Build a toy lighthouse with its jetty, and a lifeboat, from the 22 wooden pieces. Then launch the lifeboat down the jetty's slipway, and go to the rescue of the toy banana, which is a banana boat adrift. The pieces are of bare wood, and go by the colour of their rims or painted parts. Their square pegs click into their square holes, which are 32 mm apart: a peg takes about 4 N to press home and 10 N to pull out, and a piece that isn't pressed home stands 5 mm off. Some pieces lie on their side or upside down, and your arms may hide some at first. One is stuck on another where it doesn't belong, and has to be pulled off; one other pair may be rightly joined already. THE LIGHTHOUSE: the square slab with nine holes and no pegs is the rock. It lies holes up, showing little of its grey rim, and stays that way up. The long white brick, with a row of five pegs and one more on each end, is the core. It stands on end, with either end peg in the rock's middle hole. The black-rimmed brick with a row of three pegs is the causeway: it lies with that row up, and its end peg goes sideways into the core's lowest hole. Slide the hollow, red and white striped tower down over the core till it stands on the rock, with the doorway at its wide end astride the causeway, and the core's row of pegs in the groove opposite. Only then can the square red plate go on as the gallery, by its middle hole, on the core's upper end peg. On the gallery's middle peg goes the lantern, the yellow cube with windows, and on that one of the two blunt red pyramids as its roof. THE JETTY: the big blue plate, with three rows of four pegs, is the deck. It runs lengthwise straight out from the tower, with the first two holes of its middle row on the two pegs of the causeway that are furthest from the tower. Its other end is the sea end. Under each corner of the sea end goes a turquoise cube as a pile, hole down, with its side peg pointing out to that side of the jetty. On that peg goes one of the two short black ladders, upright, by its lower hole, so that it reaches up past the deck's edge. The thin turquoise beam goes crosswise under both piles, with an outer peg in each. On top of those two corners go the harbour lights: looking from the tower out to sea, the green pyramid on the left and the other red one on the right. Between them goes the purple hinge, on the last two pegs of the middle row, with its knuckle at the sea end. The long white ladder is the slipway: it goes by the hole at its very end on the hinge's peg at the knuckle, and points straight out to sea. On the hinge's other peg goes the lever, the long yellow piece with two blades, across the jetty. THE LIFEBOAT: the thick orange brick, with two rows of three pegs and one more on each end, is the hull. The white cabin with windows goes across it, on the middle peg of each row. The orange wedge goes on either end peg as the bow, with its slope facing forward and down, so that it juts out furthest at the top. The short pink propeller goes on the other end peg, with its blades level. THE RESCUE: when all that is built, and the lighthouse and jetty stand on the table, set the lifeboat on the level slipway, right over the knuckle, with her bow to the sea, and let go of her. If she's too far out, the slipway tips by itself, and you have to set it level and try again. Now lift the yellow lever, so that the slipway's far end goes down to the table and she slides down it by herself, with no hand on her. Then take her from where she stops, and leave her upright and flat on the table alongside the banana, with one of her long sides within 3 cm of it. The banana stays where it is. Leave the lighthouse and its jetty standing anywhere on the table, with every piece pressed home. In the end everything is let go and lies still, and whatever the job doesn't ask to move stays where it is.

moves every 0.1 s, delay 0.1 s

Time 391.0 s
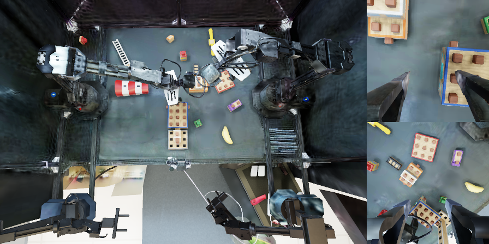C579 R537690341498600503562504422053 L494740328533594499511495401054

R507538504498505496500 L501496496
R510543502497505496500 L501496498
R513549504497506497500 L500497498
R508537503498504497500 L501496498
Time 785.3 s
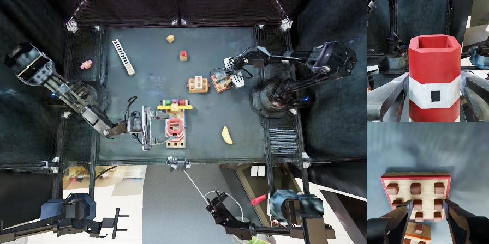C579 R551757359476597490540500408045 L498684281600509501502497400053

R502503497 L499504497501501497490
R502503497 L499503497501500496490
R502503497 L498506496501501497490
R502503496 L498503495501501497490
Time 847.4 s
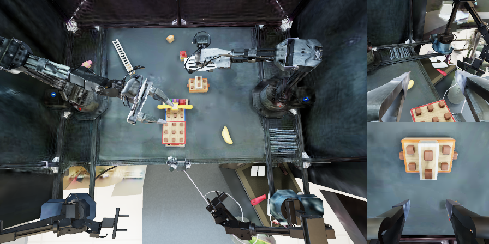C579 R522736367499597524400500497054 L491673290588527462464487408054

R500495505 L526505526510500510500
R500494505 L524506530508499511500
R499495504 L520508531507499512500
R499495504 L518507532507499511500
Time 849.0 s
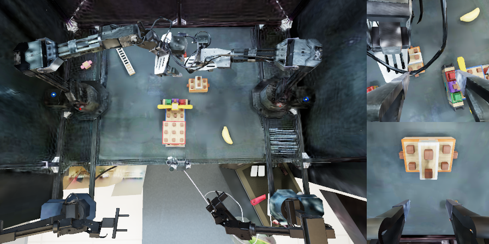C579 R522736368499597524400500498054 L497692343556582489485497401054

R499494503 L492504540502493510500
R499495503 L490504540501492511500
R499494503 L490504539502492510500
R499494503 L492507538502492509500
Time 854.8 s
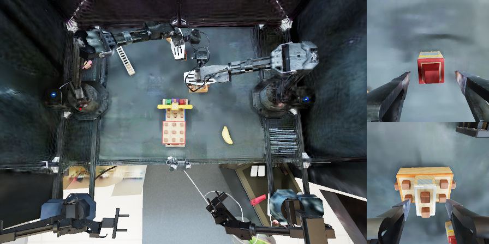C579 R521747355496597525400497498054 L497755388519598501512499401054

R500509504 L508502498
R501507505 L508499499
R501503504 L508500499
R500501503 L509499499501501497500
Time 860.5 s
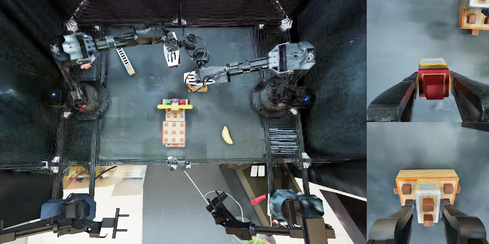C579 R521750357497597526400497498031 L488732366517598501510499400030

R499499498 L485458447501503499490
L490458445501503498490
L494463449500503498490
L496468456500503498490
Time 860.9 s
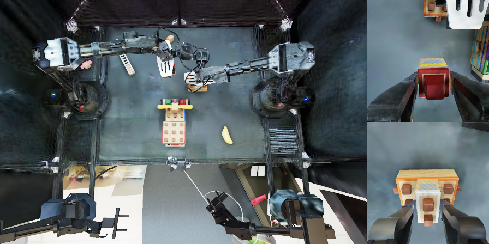C579 R521750357497597526400497498031 L483721348517599501507500400030

L498468462
L498468464
L498467463501502497490
L497467460501502497490
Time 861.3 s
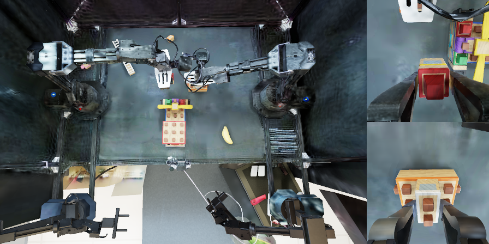C579 R521750357497597526400497498031 L482714335516599501506500400030

L495468461500502498490
L494468462500502497490
L493468463500501497490
L493470461500501497490
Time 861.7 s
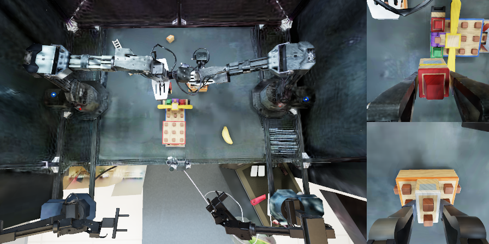C579 R521750357497597526400497498031 L480707322516599501504501400030

L494473460
L495474461
L499479460
L503483459
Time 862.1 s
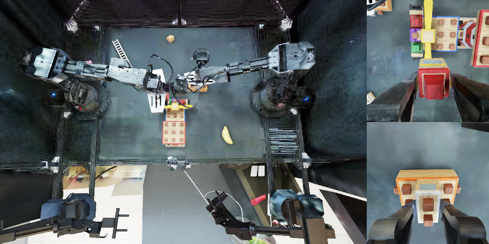C579 R521750357497597526400497498031 L478700309517598501504501400030

L507487458
L511493458500501498490
L515498458
R499499502 L516499462
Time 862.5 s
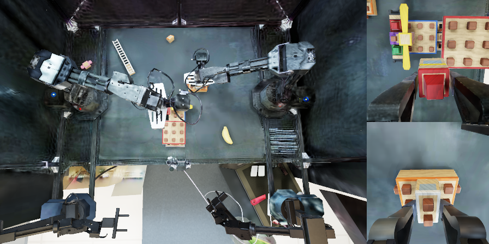C579 R521750356497597526400497498031 L482698295518598501503501400030

L512498474
R501500502 L509501480
L509504483500500497490
L509506483
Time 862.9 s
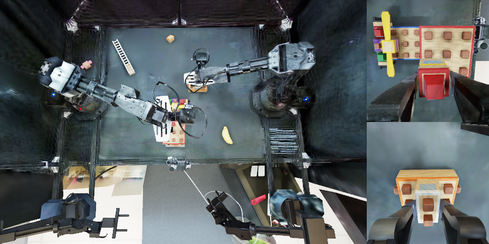C579 R521750356497597526400497498031 L485701287518598502503501400030

L508505484
L506501485
L505499490
L503500495
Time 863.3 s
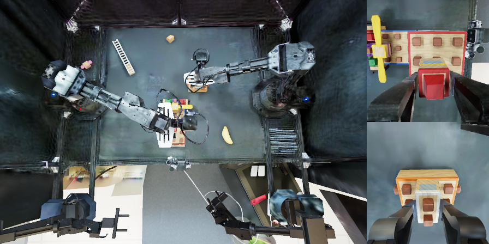C579 R521750356497597526400497498031 L486704283519598502503502400030

L502500496498500497490
L500502497
L499505499
L498501499
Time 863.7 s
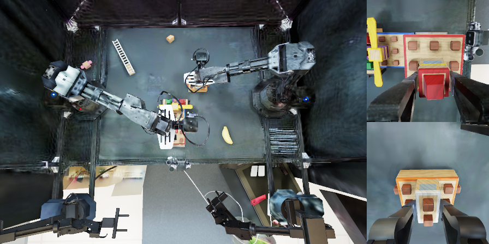C579 R521750356497597526400497498031 L487707282519598501502501400030

L498495499
L498493500
L498489499
L498490500
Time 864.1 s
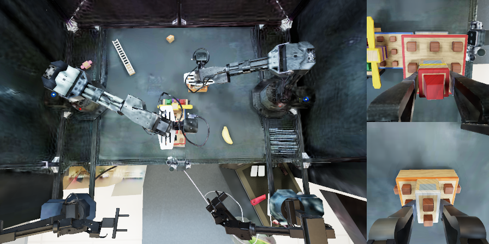C579 R521750356497597526400497498031 L487709282519598502502501400030

L498489499
L498489501
L498488499
L498488498
L497489499
L499489501
L498489499
L498488499
L498489499
L498489500
L498488499
L498490499
L498490498
L500491500
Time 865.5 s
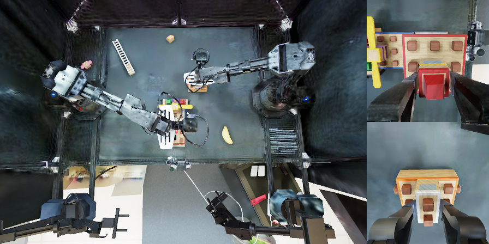C579 R521750357497597526400497498031 L487708282520598501503501400030

L499493500
L499493500
L499493500
L499493499
L499495500
L499494499
L499493499
L499494499
L499493499
L500493501
L499493499
L499494499
L499493499
L500493500
L500493500
L499493499
L499494499
L500493499
L499494500
L499494496499502499490
L499492494498503499490
L498497493498503499490
L499498497
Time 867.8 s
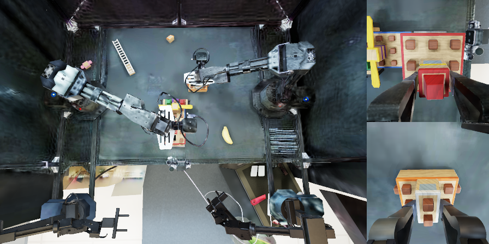C579 R521750357497597526400497498031 L486708281519598500501499400030

L500498497
L500498499
L499497499
L499498500
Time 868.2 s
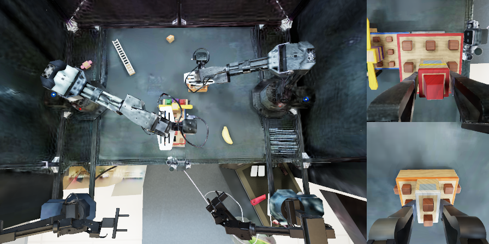C579 R521750357497597526400497498031 L487710281519598499501499400030

L499496499
L499497499
L500498500
L500500500
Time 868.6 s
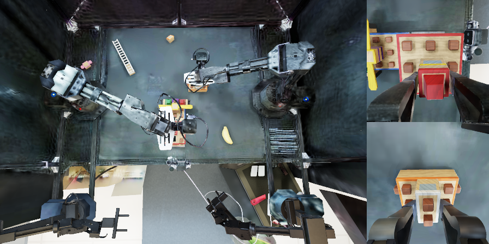C579 R521750357497597526400497498031 L487710281520598499501499400030

hold
L500500500
hold
hold
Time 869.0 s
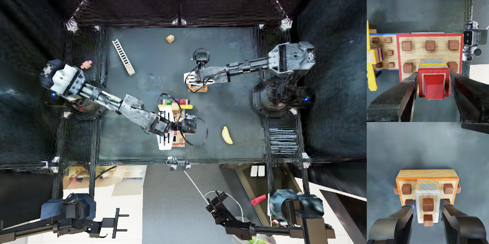C579 R521750357497597526400497498031 L487710281521598499501498400030

hold
hold
hold
hold
hold
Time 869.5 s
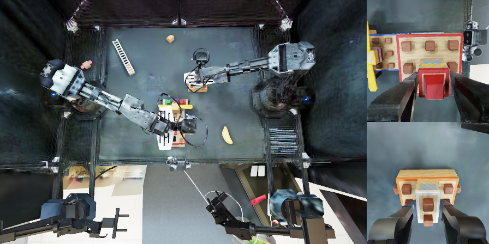C579 R521750357497597526400497498031 L487710281521598499500499400030

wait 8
L501498500500499499490
L502495499
L503494499
L504493500
L504496501500500498490
L502498499500500499490
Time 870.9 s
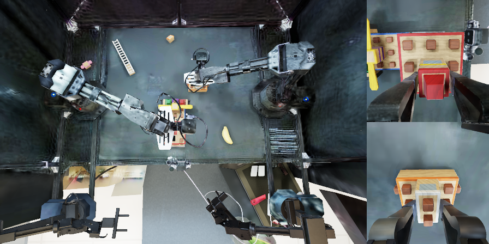C579 R521750357497597526400497498031 L486709281521598499500499400030

L502499498
L502500499
L502502500
L501502500
L501502498500500500490
L500501498
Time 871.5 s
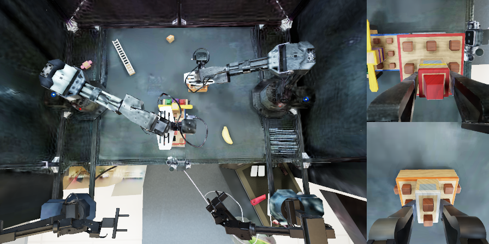C579 R521750357497597526400497498031 L487710281521598499500499400030

L501501499
L501500499
L502502499
L500503498499499501490
L500504498
L500503497
L501503498
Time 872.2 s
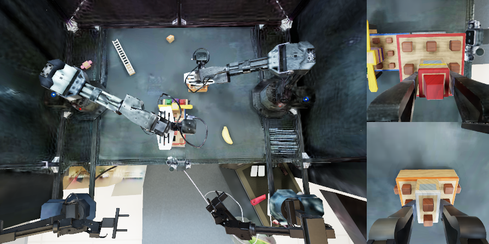C579 R521750357497597526400497498031 L486711281520598499500499400030

L501502498
L501501498
L501502498
L501503498
L501502498
L501503498
L500503497
L500502498
L501501498
L501502499
L501501498
L500502498
L501502499
L501502498
hold
L501502499
L501501498
L501501498
L500506499
L499509499
L498512499500500502490
L498511500501500503490
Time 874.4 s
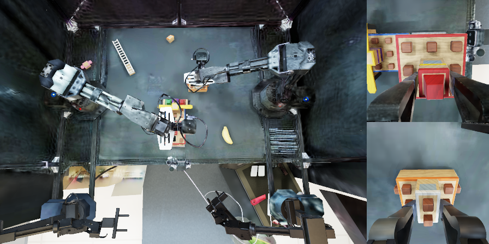C579 R521750357497597526400497498031 L487712281521598499500499400030

L496512499501500504490
L496514500501499504490
L498513501501500504490
L498513502500500504490
L497513501501500505490
L496512498502501505490
L496513497502500504490
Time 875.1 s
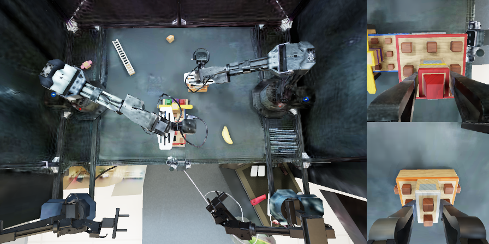C579 R521750357497597526400497498031 L487712281520598499501499400030

L496513497502500503490
L497513500502499503490
L498513501
L497513501501500503490
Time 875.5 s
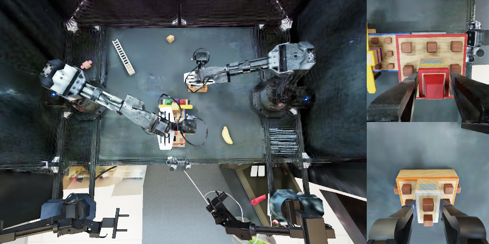C579 R521750357497597526400497498031 L487712281521598499501499400030

L498513502501501504490
L500506501501501502490
L501499500500501500490
hold
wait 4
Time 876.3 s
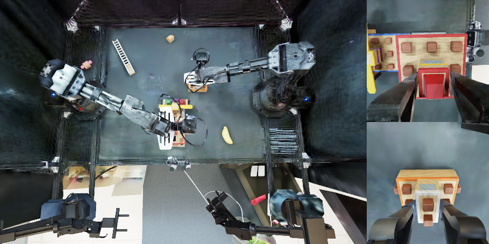C579 R521750357497597526400497498031 L487712281521598499501499400030

hold
hold
hold
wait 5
L500500500500500500519
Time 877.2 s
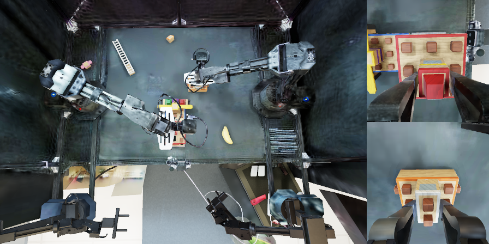C579 R521750357497597526400497498031 L487712281520598499500499400030

L500500500500500500519
L500499500500500500513
L500497500
L500496501
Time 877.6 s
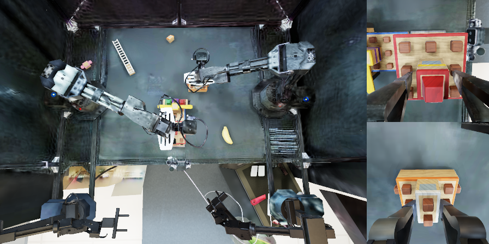C579 R521750357497597526400497498031 L486714281519598499500499400048

L501495500
L501496501
L500486500499500497500
L499479500499500496500
L498474499499501496500
L497470500499501496500
L495469499499501496500
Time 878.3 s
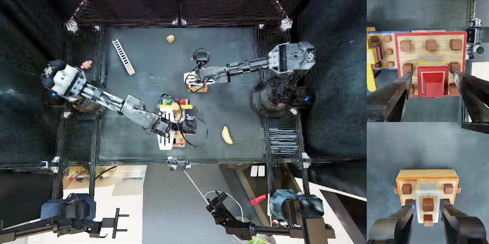C579 R521750357497597526400497498031 L486711281518598499500499400048

L494468500499501496500
L493461500499501496500
L492457501499501496500
L500459513499502494500
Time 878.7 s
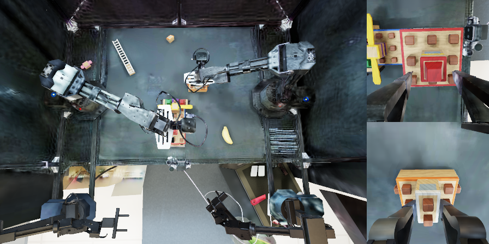C579 R521750357497597526400497498031 L484704282518598500500500400048

L508464524500504493500
L515465534500504492500
L513472529500501493500
L512477530501501494506
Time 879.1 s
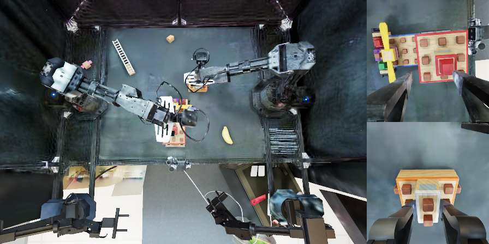C579 R521750357497597526400497498031 L488697290521598500495501400048

L513479531502504494506
L517479537503505494500
L518481542503504495500
L516486542504504497500
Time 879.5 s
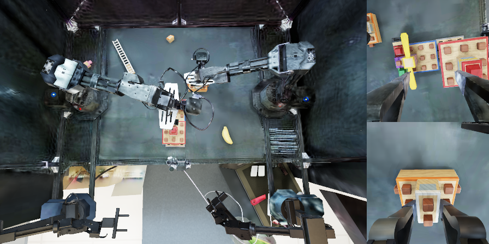C579 R521750357497597526400497498031 L493693301525597501487505401053

L516490541504504498500
L515494541504504499500
L514497542504504500500
L513500542505504501500
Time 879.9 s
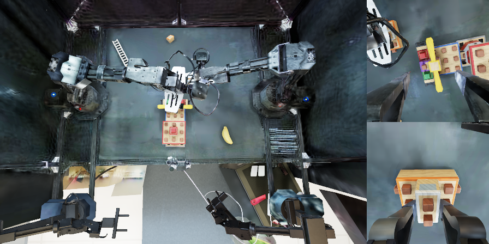C579 R521750357497597526400497498031 L497694316524597505480509402053

L512502541504504502500
L510503542504505502500
L509503541504504502500
L508503542504504503500
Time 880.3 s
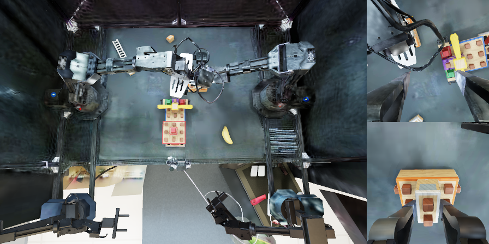C579 R521750357497597526400497498031 L500697331519598508473513405053

L507503542503504503500
L506502543503504502500
L503504543503504503500
L502504542503505503500
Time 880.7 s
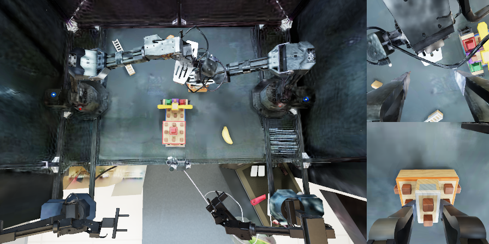C579 R521750357497597526400497498031 L501701346513599510465514407053

L501504541502505503500
L500504541502504503500
L498503541501505502500
L497503541501505502500
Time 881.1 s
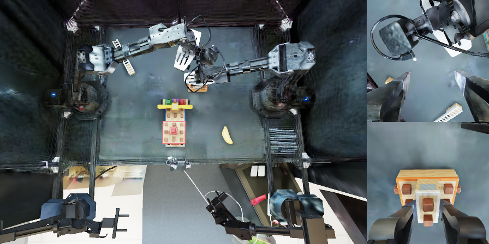C579 R521750357497597526400497498031 L501705360507599511457513411053

L495503542501504502500
L494504542501504503500
L493504541501505503500
L492506539500505503500
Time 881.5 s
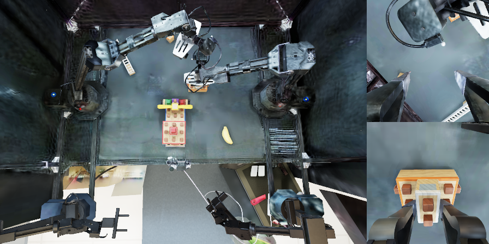C579 R521750357497597526400497498031 L498709375502599511450510414053

L492505539500505502500
L491506538500505502500
L490508537500505502500
L489511536499505501500
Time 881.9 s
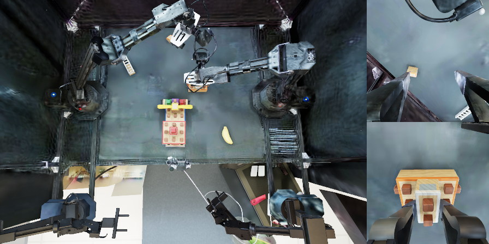C579 R521750357497597526400497498031 L495714388497599510443506418053

L489513535499504501500
L492506523
L491511522499502501500
L490515523499504501500
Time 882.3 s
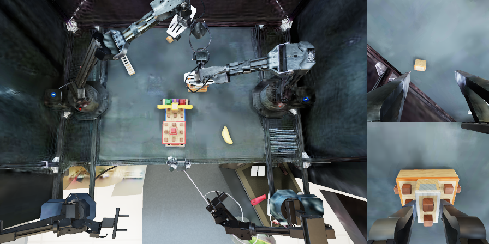C579 R521750357497597526400497498031 L491719398496600508439504421053

L489520528499504501500
L486522531500503501500
L484524531499503501500
L485523529499503500500
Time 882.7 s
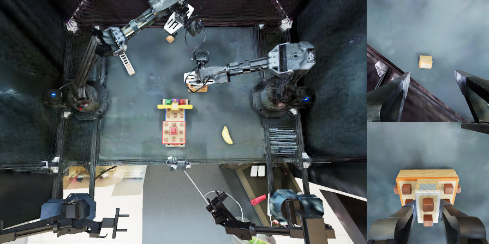C579 R521750357497597526400497498031 L487728408494600507434501425053

L485524526499504500500
L484524524499504500500
L483522522
L488514515500502500500
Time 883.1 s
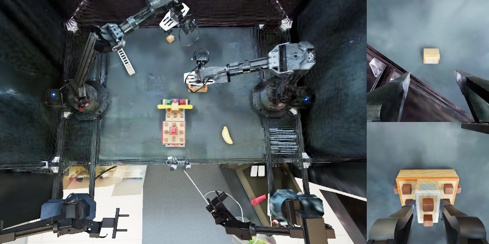C579 R521750357497597526400497498031 L481738417493600506430499428053

L491512511
L493511508
L495511506500501499500
L495508505
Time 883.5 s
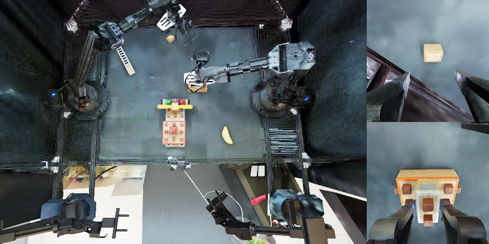C579 R521750357497597526400497498031 L479744420492600506429499430053

L494506505
L496505504
L497502504
L496502503500500499500
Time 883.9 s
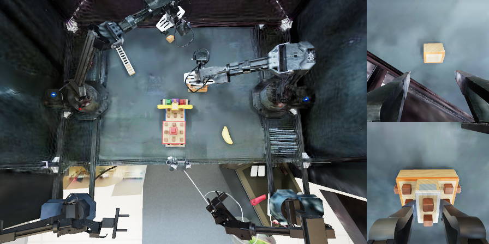C579 R521750357497597526400497498031 L478748422492600505429498430053

L496503503
L497501503
L498498502
L498496501
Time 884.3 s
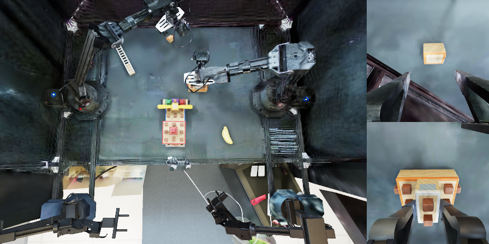C579 R521750357497597526400497498031 L477750423492600505428498430053

L498495500
L499495501
L499493501
L500493500
L499493500
L499494500
L499494500
L499493501
L500493501
L499493500
L500493501
L498493502
L500493500
L499493501
L499493500
L499493501
L499493501
L499493501
L499493500
L502496495500501497500
L505498491500503496500
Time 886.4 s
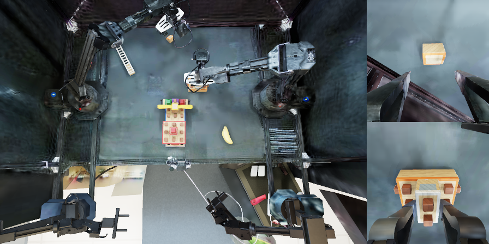C579 R521750357497597526400497498031 L476751422492600504428497431053

L504504492500502496500
L503504495
L502502497501501498500
L503499498
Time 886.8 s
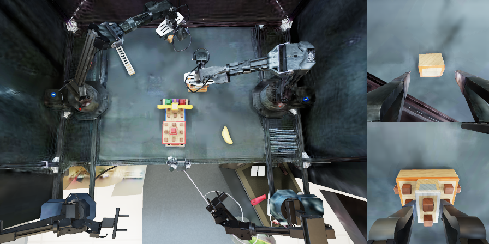C579 R521750357497597526400497498031 L477757421494600503427498432053

L503499497
L503502497
L503500498
L502502497
